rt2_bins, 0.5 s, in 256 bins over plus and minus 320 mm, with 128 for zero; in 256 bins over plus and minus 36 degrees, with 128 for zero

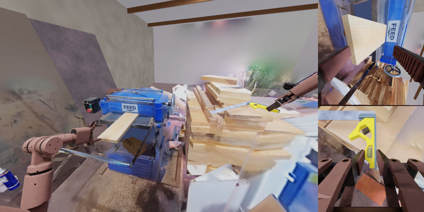R 529 -546 1154, 51 15 -85, 37 -93 6, 24. L 636 386 936, 87 -20 -46, 45 -10 89, 80. Base. Camera 48 -1 1366, 92 1 -39, 0 -100 -1

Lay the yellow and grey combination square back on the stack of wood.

0 133 126 119 128 128 128 255 128 128 128 128 128 128 0 128 128 128
